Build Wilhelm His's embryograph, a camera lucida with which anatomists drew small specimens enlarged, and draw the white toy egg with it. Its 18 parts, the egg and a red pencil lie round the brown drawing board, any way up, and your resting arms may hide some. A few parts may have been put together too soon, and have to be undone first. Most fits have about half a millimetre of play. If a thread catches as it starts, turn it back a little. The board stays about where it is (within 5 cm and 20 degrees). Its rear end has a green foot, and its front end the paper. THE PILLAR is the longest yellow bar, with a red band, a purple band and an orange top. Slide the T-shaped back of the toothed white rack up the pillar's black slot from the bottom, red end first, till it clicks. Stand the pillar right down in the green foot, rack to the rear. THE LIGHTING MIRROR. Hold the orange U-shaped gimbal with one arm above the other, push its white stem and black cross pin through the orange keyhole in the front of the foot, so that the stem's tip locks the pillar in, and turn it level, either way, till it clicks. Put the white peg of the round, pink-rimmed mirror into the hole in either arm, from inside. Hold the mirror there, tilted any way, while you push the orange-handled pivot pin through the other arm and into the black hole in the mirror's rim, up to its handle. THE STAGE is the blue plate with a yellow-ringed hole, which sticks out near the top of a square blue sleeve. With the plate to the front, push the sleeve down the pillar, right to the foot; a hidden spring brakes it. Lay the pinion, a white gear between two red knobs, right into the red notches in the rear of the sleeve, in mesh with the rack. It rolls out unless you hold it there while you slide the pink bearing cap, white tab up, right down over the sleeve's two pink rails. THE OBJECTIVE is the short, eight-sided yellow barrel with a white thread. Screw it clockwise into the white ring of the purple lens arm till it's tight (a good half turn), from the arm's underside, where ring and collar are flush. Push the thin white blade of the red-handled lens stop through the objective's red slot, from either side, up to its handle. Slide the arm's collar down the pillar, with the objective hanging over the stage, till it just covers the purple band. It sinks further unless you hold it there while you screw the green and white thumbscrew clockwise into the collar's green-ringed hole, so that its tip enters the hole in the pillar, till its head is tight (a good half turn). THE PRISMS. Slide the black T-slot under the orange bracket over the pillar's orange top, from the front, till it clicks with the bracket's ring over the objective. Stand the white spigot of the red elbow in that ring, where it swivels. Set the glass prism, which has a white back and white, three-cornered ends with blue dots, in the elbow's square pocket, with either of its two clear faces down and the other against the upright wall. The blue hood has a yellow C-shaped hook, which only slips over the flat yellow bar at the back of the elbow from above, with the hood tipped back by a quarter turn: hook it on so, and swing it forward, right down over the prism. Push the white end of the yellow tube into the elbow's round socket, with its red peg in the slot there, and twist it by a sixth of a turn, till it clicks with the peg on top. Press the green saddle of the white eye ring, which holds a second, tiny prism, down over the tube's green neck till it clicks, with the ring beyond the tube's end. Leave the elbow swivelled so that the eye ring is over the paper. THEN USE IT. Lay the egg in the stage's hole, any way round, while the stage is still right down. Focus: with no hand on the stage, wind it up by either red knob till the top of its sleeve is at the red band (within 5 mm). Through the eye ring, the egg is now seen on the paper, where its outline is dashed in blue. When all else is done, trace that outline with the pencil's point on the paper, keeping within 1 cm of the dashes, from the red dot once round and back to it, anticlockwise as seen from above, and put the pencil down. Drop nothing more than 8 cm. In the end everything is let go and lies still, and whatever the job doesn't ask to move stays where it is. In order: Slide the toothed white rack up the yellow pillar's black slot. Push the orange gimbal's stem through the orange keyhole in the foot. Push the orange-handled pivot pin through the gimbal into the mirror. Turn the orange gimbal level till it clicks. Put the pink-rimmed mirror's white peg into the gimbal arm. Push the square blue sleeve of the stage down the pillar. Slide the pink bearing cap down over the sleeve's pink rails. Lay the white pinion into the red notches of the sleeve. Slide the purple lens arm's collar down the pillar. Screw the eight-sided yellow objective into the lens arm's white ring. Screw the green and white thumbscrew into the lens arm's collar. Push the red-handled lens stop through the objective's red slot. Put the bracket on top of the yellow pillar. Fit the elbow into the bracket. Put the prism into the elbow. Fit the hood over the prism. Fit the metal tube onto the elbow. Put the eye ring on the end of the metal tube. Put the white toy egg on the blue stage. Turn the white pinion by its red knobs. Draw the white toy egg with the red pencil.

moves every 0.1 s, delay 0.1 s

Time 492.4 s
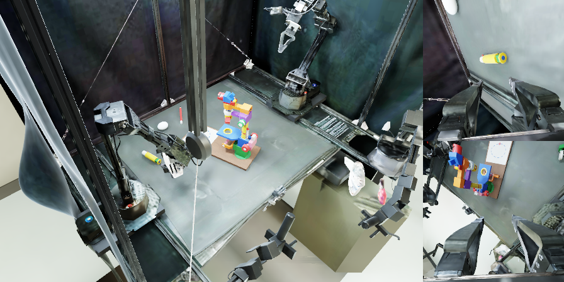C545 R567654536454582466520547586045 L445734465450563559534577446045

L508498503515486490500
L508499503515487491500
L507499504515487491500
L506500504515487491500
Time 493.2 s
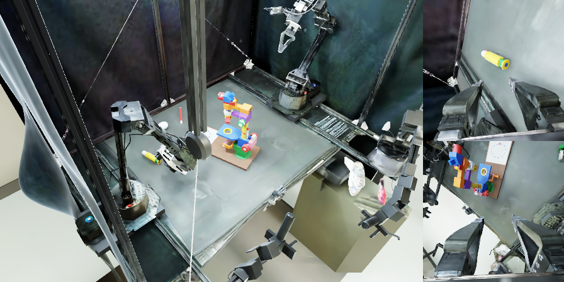C545 R567654536454582466520547586045 L445736466441555559563577492045

L504501505516486491500
L503501505517487491500
L503501505517487492500
L504502505518487492500
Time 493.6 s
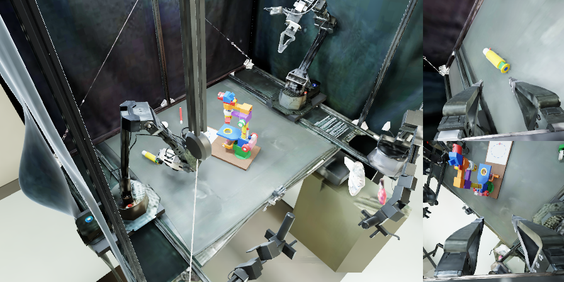C545 R567654536454582466520547586045 L445738467436550558570570517045

L503501505518487491500
L503501505518488491500
L503501505518488492500
L503502505518489492500
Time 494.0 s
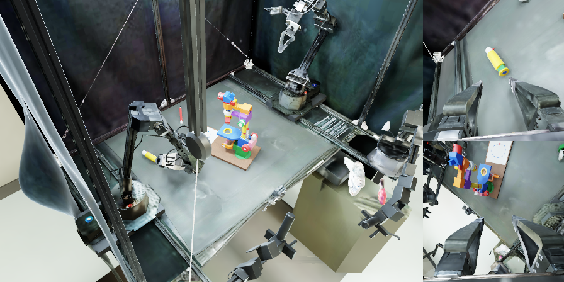C545 R567654536454582466520547586045 L445739468431545557571556542045

L503502505518489492500
L502502505519489492500
L502501505519489492500
L502502505519490492500
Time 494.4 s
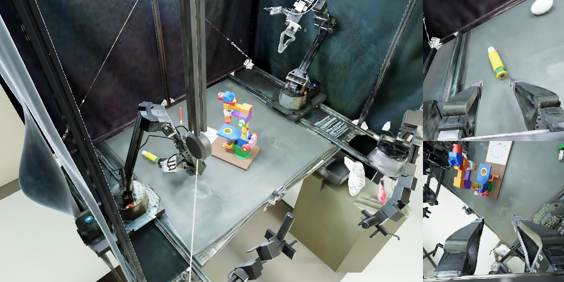C545 R567654536454582466520547586045 L445741468427539556568538562045

L502502505519490492500
L499504506519490493500
L496505508520490493500
L494504510515493494500
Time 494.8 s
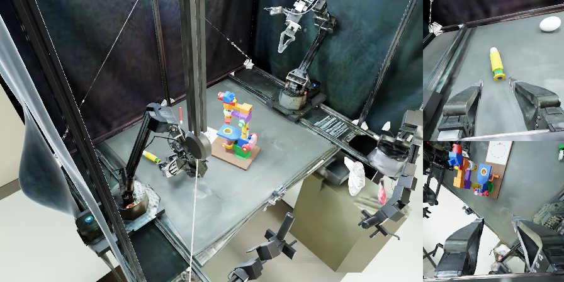C545 R567654536454582466520547586045 L445744470423534555562515577045

L494502509509497497500
L495501508505499498500
L495500507504500499500
L494500506504500499500
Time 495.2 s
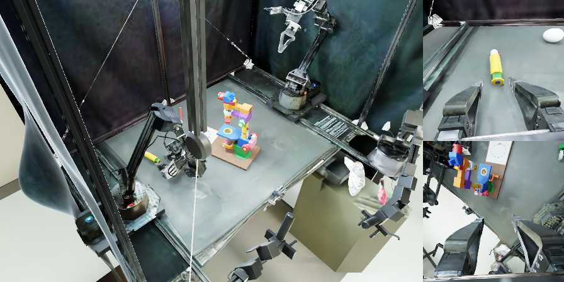C545 R567654536454582466520547586045 L443745473422531554558504581045

L492500505504499500500
L491501505503499500500
L493499503
L496498501
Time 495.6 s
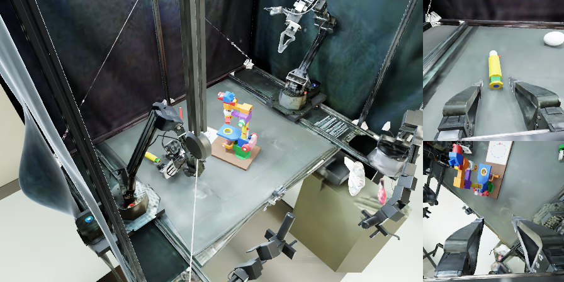C545 R567654536454582466520547586045 L441746474422531555558501582045

L498497500
L498498500
L498498500
L499498500
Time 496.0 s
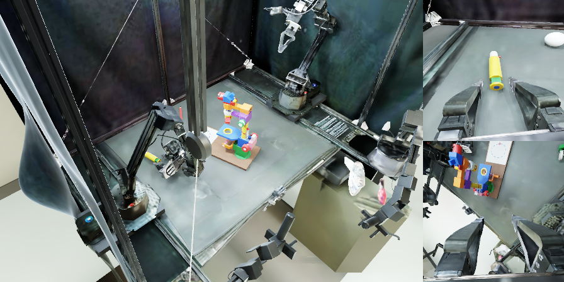C545 R567654536454582466520547586045 L440746475422531555557500582045

L500498500
L500498499
hold
hold
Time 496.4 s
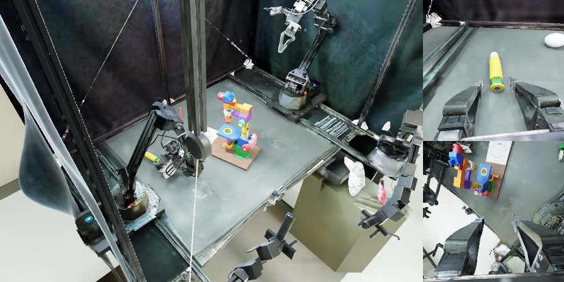C545 R567654536454582466520547586045 L440746475422530555557501582045

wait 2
L493503505
L486506509501499499500
L485507510
L486507509
L488506507
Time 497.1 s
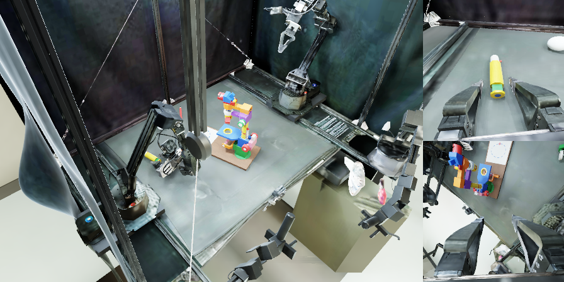C545 R567654536454582466520547586045 L437747477422530555557498582045

L492505504
L492504504
L492505504
L491505505
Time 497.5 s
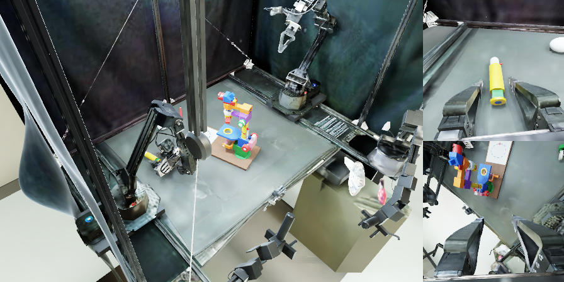C545 R567654536454582466520547586045 L434748479422530555557498582045

L493505503
L494504503499501501500
L493505504
L493505504
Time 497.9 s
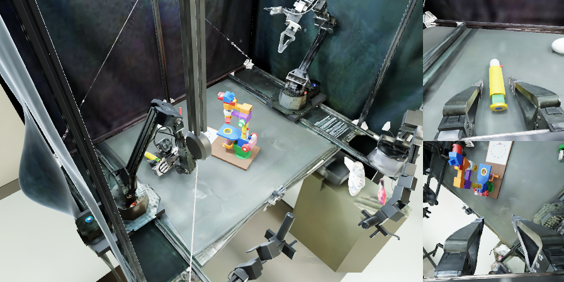C545 R567654536454582466520547586045 L432749481422530555558498582045

L495504503
L497503501
L498503500
L498503500
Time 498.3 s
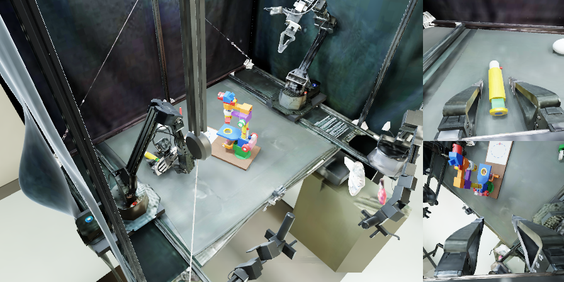C545 R567654536454582466520547586045 L431749482422530556558499582045

L498503499
L498502499
hold
hold
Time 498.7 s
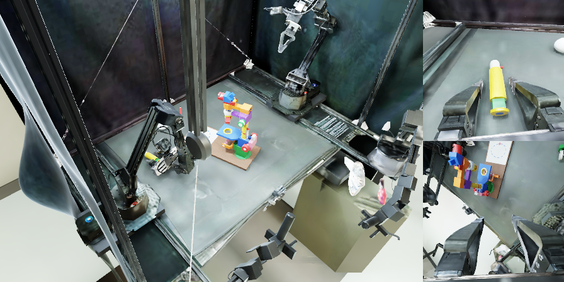C545 R567654536454582466520547586045 L431750481422530555558499582045

hold
L500500500501500500460
L500500500501500500460
L500500500500501501470
L500500500500501501477
